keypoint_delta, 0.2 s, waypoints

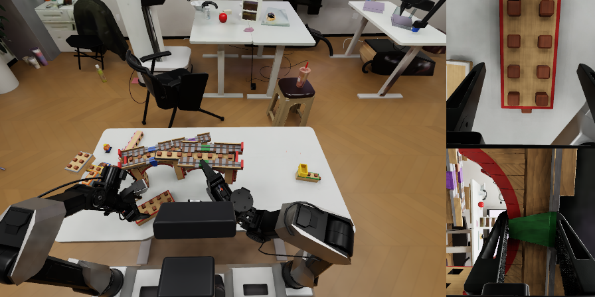R -55 524 351, -54 -14 83, -2 -98 -18, 38. L -295 734 304, 40 87 28, 57 -1 -82, 84. Camera 804, 1 78 63, 100 -1 0

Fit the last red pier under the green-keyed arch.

R500498500499460494501536507 L500500500503500497498500504
